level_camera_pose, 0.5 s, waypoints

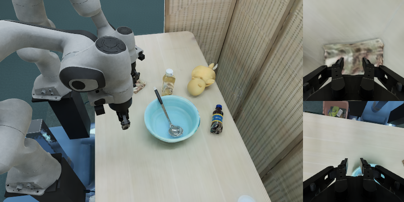R -97 655 433, 0 100 0, -31 0 95, 30. L -117 932 908, 2 100 1, 74 -1 -67, 45. Camera 962, 0 78 62, 100 0 0
R476664358500600500469500595030 L471733477502600501574499433045

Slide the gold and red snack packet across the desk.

L494735522499600500571500430045
